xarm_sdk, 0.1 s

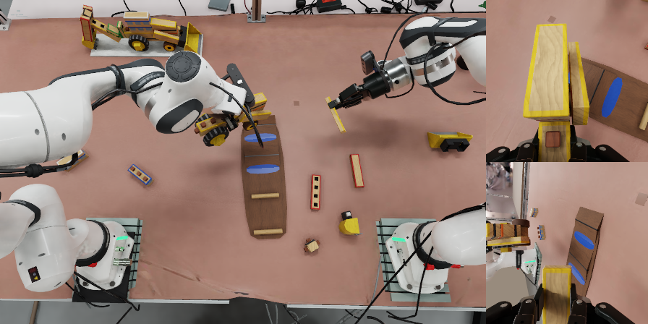R 433 -249 185, -28 86 -43, 17 -40 -90, 31. L 363 89 246, 17 -20 -96, -88 -47 -6, 32. Camera -49 27 1057, 31 3 -95, 0 -100 -3
right.set_servo_cartesian([433.5, -249.5, 184.8, -115.8, -2.0, 18.8])
right.set_gripper_position(300)
left.set_servo_cartesian([362.7, 88.7, 245.5, -176.7, -15.0, -62.8])
left.set_gripper_position(309)

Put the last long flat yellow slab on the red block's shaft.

right.set_servo_cartesian([440.3, -213.3, 191.1, -109.7, -6.9, 24.6])
right.set_gripper_position(0)
left.set_servo_cartesian([362.4, 82.4, 248.5, -176.9, -15.5, -71.0])
left.set_gripper_position(0)
